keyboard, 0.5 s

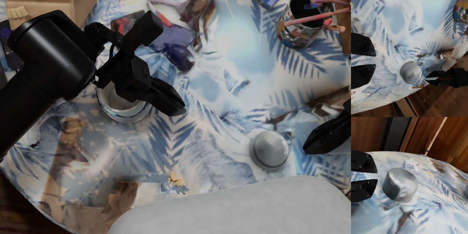R 310 838 114, -75 45 -49, 5 77 64, 11. L 12 779 198, 71 65 -27, 15 -51 -84, 14. Camera 894, 0 98 22, 100 0 0

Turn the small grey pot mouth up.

R> x1 L> d23 f11 s13 k4 e2 l1 x9
